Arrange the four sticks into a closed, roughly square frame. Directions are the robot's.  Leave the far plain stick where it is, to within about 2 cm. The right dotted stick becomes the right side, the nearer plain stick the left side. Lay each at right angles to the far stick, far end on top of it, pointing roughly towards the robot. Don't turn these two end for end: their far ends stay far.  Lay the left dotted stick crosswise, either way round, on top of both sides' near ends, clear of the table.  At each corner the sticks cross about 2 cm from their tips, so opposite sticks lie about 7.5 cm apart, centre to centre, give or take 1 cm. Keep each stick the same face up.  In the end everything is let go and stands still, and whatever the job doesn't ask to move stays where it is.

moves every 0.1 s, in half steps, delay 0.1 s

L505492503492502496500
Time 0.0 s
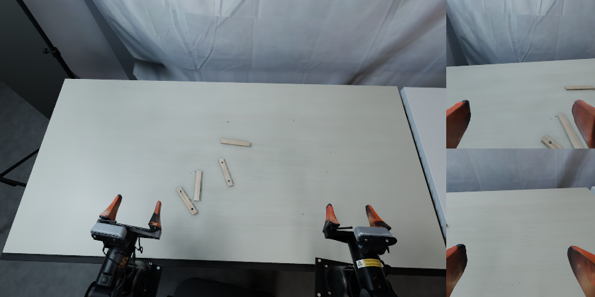C566 R583672285505529596600506493100 L441667289516516597599501483100

L511486504484504493500
L522472510473506486493
L530462517463506481493
L538460526458506478488
L541462530455504478491
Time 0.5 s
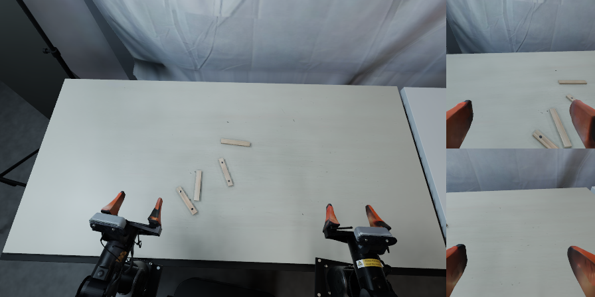C566 R583672285505529596600506493100 L444663291520530593598494481093

L548470538454502479488
L552474543450500482491
L558484548450496484488
L558490553451494489491
L561500556452492493488
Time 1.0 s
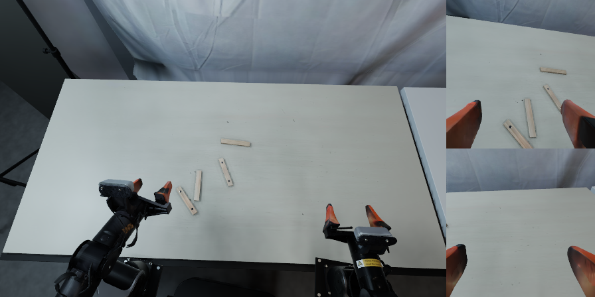C566 R583672285505529596600506493100 L454657300526557578596476485075

L565506558454492495491
L551508538466494494495
L549516537469492497491
L556524539466490500491
L555520537470490499495
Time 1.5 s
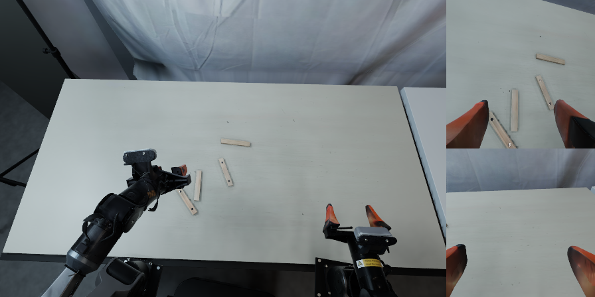C566 R583672285505529596600506493100 L465659310524575561596471497061

L555530537470490502491
L558536538470490505491
L559538536470490505495
L558546532471488506491
L559552529471488509491
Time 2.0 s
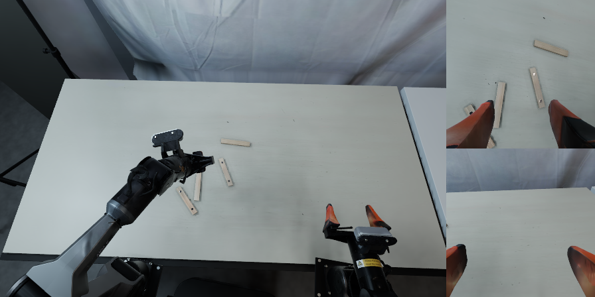C566 R583672285505529596600506493100 L477666318519587544596474509050

L562558527472488510495
L541540518481490508500
L539544515482490510492
L541550515482490510492
L550564516479488512495
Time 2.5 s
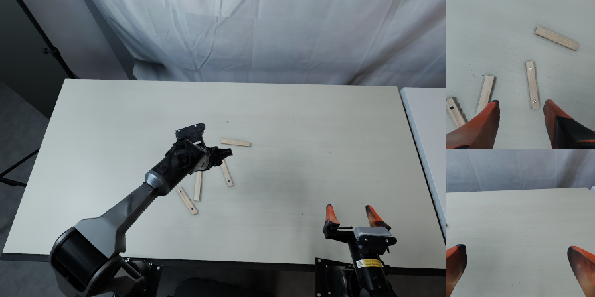C566 R583672285505529596600506493100 L487677323511594531596482520039

L536548509482492510500
L532550504485490510500
L531550503486492512500
L533552501486490512500
L527548501488492510500
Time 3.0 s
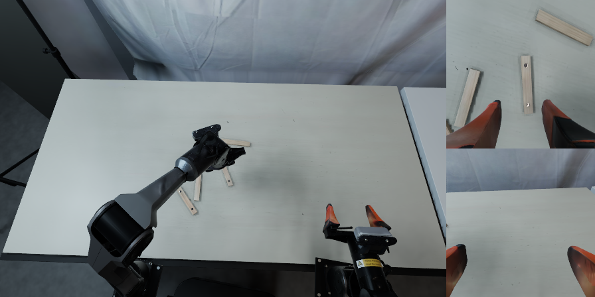C566 R583672285505529596600506493100 L495688325504598520596491527037

L520536502489494509500
L514530501492496509500
L510524499494496508500
L509520498495496507500
L506518498497496505500
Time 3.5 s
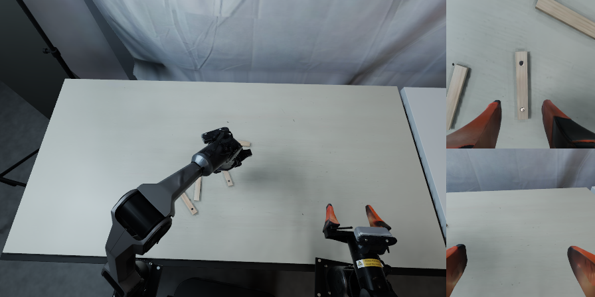C566 R583672285505529596600506493100 L499695325498599514595497530037

L506518498497498505500
L506518498497498505500
L507516499497498505500
L504510499
L502506499
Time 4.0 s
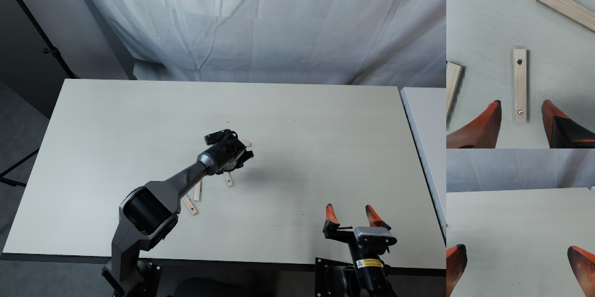C566 R583672285505529596600506493100 L500699325496599512595500532037

hold
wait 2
L499524498
L499544498500498503500
L497550500
L498550501
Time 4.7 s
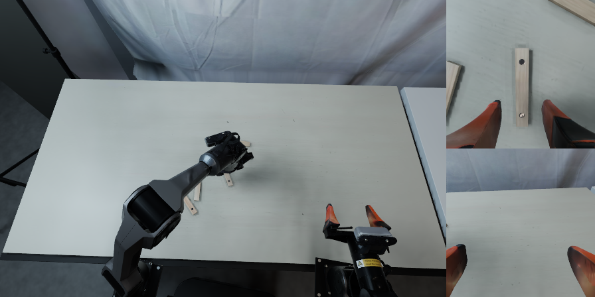C566 R583672285505529596600506493100 L500703325494599511595502533037

L500542503
L500536503502498499500
L500530503
L498526501
L497522503
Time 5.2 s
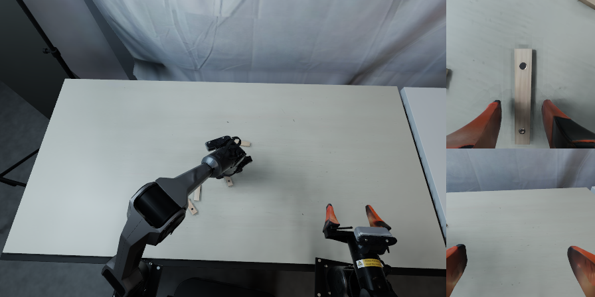C566 R583672285505529596600506493100 L499710325494599511594502533037

L497520503
L498520504
L498520504
L497516503
L497510500
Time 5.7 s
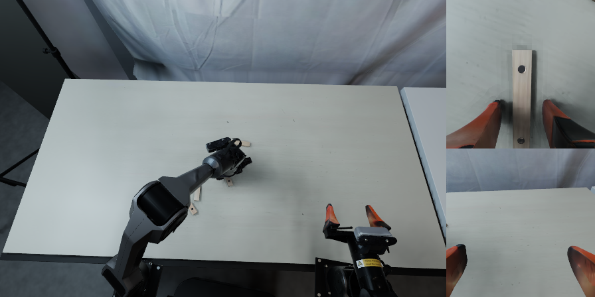C566 R583672285505529596600506493100 L500713325494599511594502533037

L497506500
L497508500
L497508500
L497508500
L497506500
L497506500
L497506500
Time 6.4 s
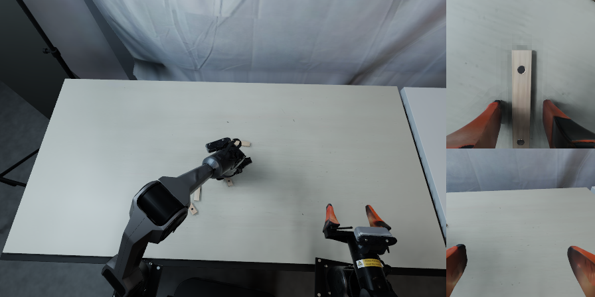C566 R583672285505529596600506493100 L500714325494599511594502533037

L497506500
L497506500
L497506500
L497506500
L497506500498500501463
L497506500498500501463
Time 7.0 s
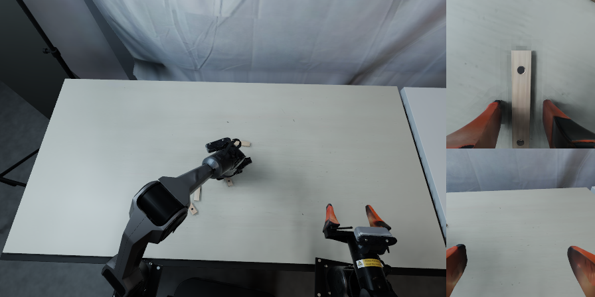C566 R583672285505529596600506493100 L500714325495599512594501533030

L495504497497500503478
L495504494497500503484
L493504495497498503484
L496504495497500503484
L496486495
L497470497
L505452509500512503490
L518436524504524499490
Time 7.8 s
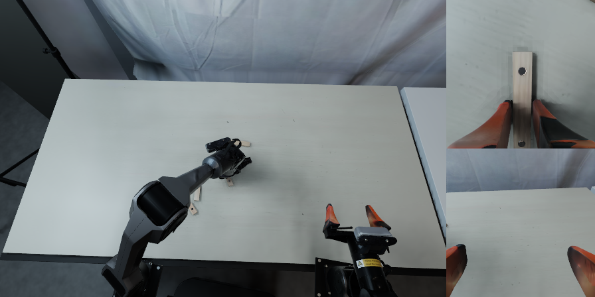C566 R583672285505529596600506493100 L499713325494599511594503533018

L541436552510536497490
L553444565512542495490
L546458558510536497490
L541468552510532497490
L537472547510528497490
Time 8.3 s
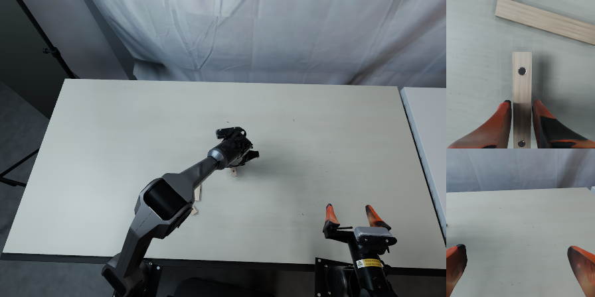C566 R583672285505529596600506493100 L505708333496599514599502512018

L536472546510528497490
L532470541509524495490
L527470535507520496490
L523470530507516496490
L521472524506514495490
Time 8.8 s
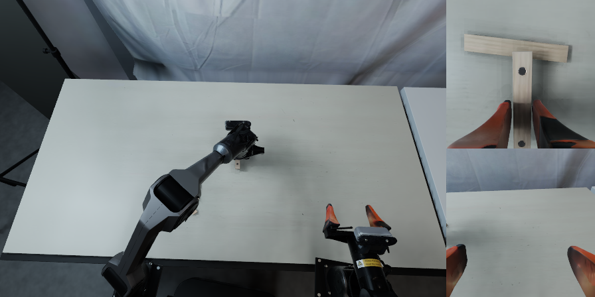C566 R583672285505529596600506493100 L510708340498598517600503497018

L521472522506512495490
L522472523506512495490
L524470522506510495490
L521470519506510495490
L516470513505506493490
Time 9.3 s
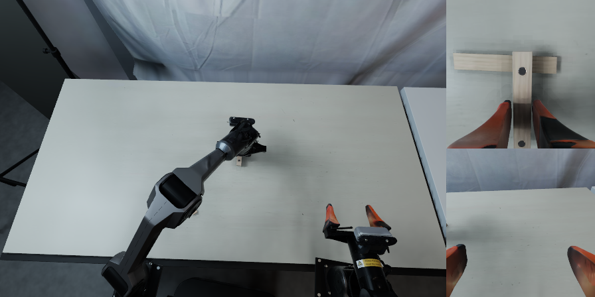C566 R583672285505529596600506493100 L512709344499598518599503490018

L513468510505504493490
L512468508505502493490
L514468507505502493490
L514468507505502493490
L511472507505502493490
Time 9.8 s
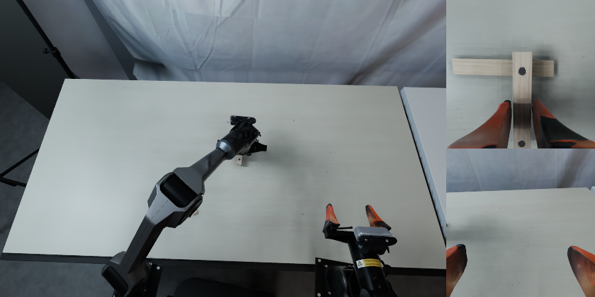C566 R583672285505529596600506493100 L513708345499598519599503488018

L508478504503502495490
L507482502
L503488500
L501494502
hold
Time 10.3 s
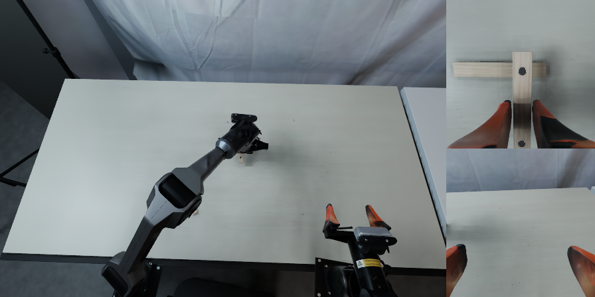C566 R583672285505529596600506493100 L514705345502598520599501487018

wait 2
L504512499
L509522498
L512526498
L514532498500502500490
L514534498
L514532498
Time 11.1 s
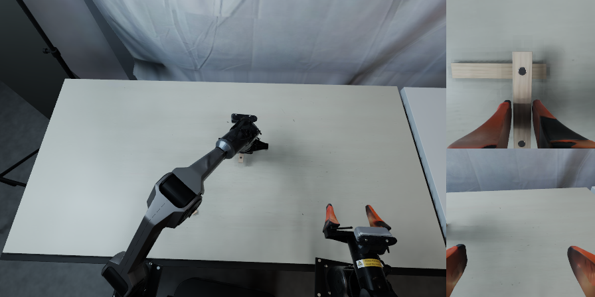C566 R583672285505529596600506493100 L514707345502598520599501487018

L513530497
L512530498
L509530498
L506528498
L505524496
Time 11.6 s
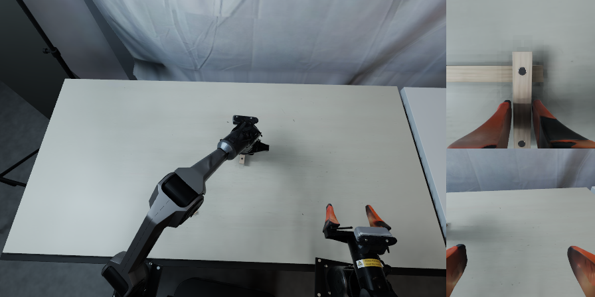C566 R583672285505529596600506493100 L515709346502598521599501486018

L503522495
L503520495
L503520495
L503520495
L502516496
